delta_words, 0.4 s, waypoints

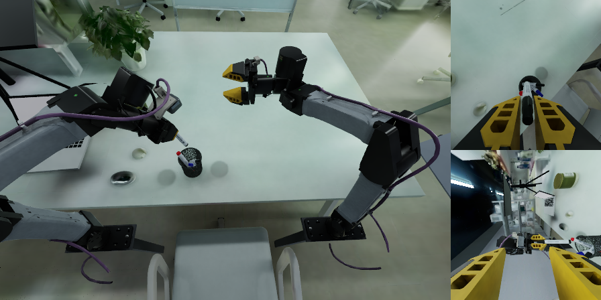R 14 395 460, -100 6 4, 6 100 -4, 59. L -151 475 343, 44 82 36, 75 -12 -64, 15. Camera 728, 2 86 50, 100 -3 0

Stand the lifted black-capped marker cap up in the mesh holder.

R open 1 L right 8 down 16 away 4 tipleft 1 close 15
